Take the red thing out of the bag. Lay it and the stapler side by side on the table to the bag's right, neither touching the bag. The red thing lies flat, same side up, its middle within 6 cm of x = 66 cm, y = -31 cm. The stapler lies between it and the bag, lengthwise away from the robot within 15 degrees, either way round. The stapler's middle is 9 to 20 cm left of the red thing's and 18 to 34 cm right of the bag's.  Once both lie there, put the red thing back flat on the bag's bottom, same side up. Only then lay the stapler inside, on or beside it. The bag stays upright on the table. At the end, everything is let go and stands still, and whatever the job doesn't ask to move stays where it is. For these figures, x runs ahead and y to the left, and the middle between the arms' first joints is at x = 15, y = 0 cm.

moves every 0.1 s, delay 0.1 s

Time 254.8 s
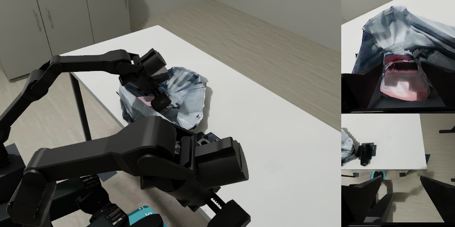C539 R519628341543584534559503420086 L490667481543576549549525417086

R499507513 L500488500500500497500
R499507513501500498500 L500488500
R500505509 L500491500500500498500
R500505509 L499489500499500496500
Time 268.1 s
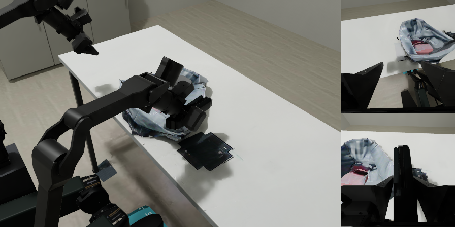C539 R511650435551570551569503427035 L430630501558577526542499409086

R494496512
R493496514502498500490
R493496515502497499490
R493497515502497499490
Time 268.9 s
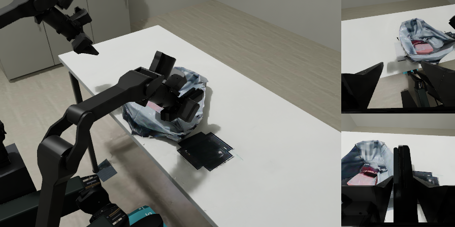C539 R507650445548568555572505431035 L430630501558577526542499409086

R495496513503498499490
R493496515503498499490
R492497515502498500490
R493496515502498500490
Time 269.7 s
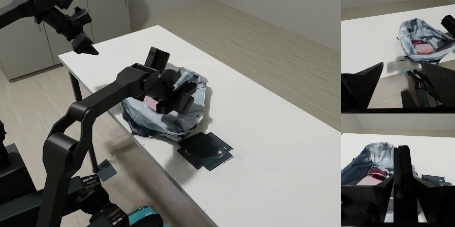C539 R502651455545566560575508435035 L430630501558577526542499409086

R494496513502498499490
R494496514502498499490
R492496515503497500490
R493496515503498500490
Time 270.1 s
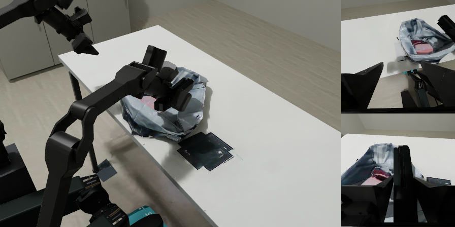C539 R500651460544565562577508437035 L430630501558577526542499409086

R493496515502498500490
R493496515502498499490
R494496511
R495499510502498500490
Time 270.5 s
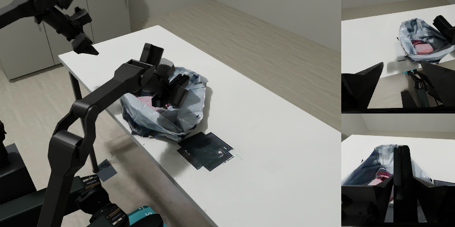C539 R497651466542564564579509439035 L430630501558577526542499409086

R494501512
R494502513501498501490
R493501514501498500490
R493501513502498500490
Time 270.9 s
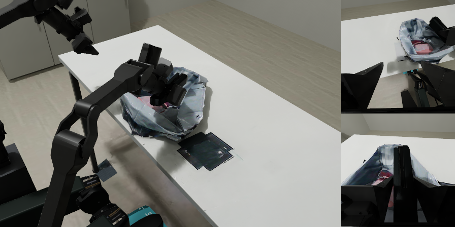C539 R496653470541564565580510440035 L430630501558577526542499409086

R493502513502498500490
R493502513502497501490
R495499509
R497503505500499500490
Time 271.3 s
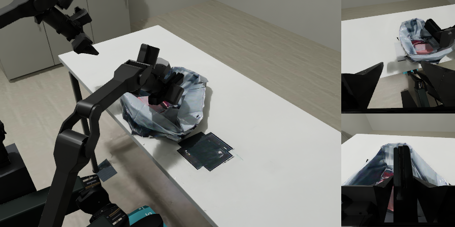C539 R494655475538564567581511443035 L430630501558577526542499409086

R497508503499500501490
R497510503498500502490
R497510503
R498507504499499501490
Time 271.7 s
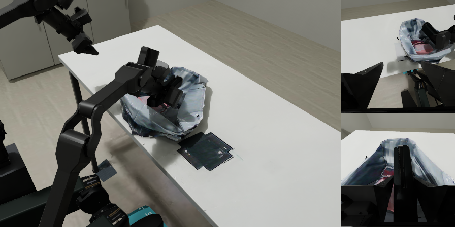C539 R493660476537566565581511443035 L430630501558577526542499409086

R498507504
R497505503499499501490
R496505503
R498502502
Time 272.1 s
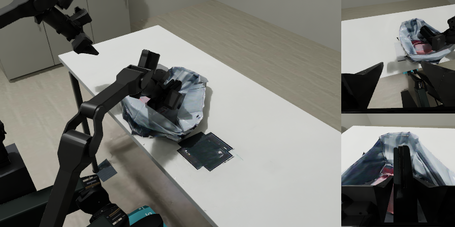C539 R492664476536568564581511443035 L430630501558577526542499409086

R498503502500500501490
R498501502
R499500502
R499501502
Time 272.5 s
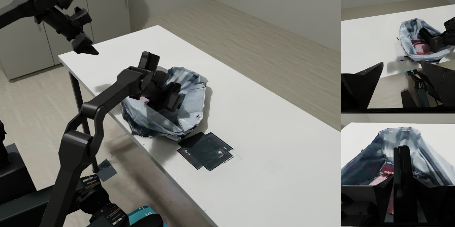C539 R491666477535570563581511443035 L430630501558577526542499409086

R498502501
R498501501500499500490
R499501501
R499499502
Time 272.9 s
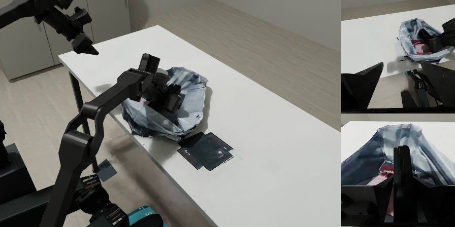C539 R491668477534570562581511443035 L430630501558577526542499409086

R499500501
R498501501
R498502501
R499502501500500500490
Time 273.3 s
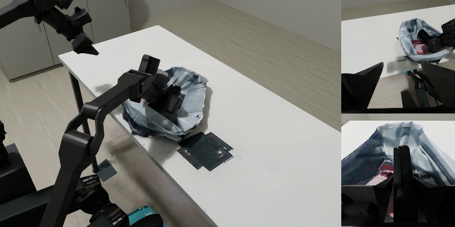C539 R491669477534570563581512443035 L430630501558577526542499409086

R499502501
R499502501
R498503501
hold
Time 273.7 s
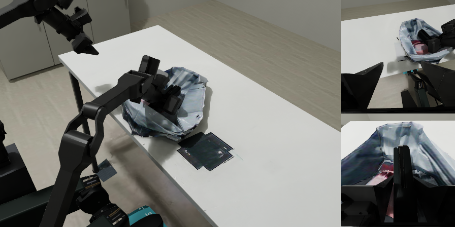C539 R491670477534569563581512443035 L430630501558577526542499409086

R498501500
R498501500
hold
hold
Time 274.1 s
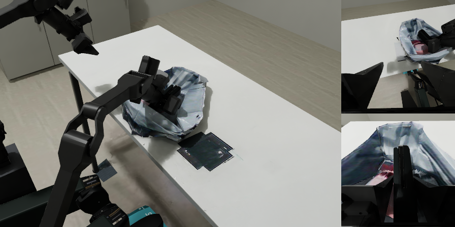C539 R491670477535569563581512443035 L430630501558577526542499409086

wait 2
R500500501499500500532
R501501500499500501532
R500500500500500500530
R500499500500500500510
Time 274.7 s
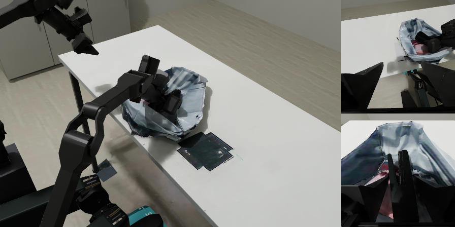C539 R491670477535570563581512443063 L430630501558577526542499409086

hold
hold
hold
hold
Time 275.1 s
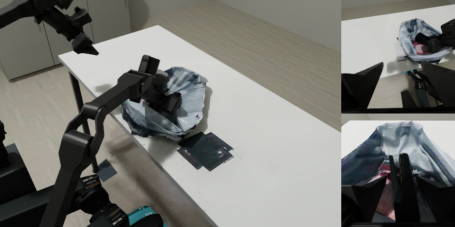C539 R491670477534570563581512443067 L430630501558577526542499409086

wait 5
R500482499503500498500
R500464497506500496500
R496449490507501495500
R492444484506501496500
R490449473500501495500
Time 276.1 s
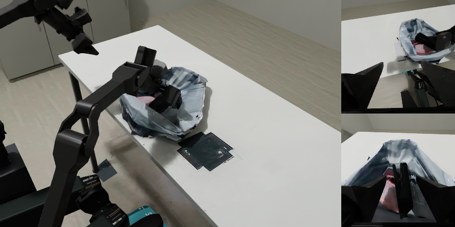C539 R490652475538563568582512443067 L430630501558577526542499409086

R489452465495501495500
R489456460493501494500
R488457459493501494500
R493474475496500497500
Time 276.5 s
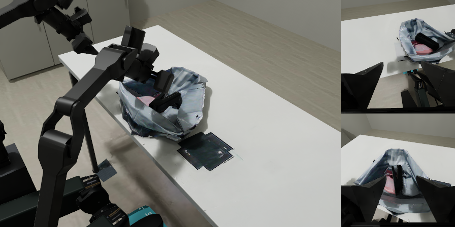C539 R486636462543564564582503442067 L430630501558577526542499409086

R498491492
hold
hold
hold
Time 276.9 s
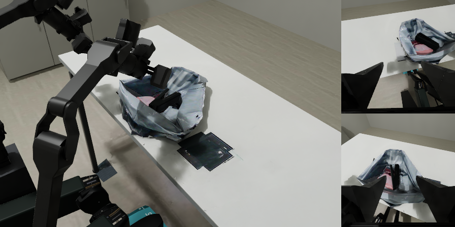C539 R485631458544565562582500443067 L430630501558577526542499409086

hold
hold
hold
hold
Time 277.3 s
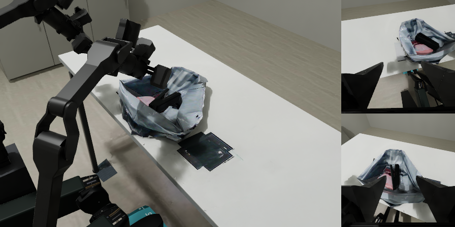C539 R485631458544565562582500443067 L430630501558577526542499409086

hold
hold
hold
hold
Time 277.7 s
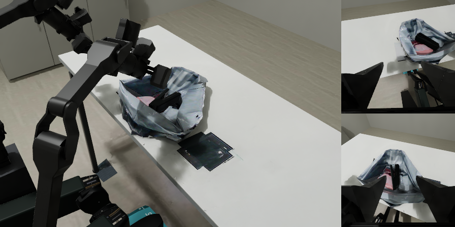C539 R485631458544565562582500443067 L430630501558577526542499409086

hold
hold
hold
hold
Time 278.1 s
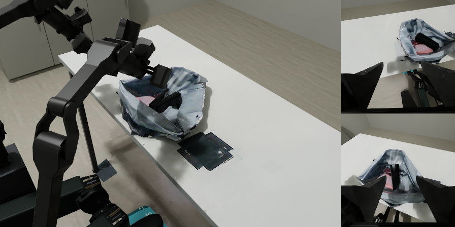C539 R485631458544565562582500443067 L430630501558577526542499409086

done
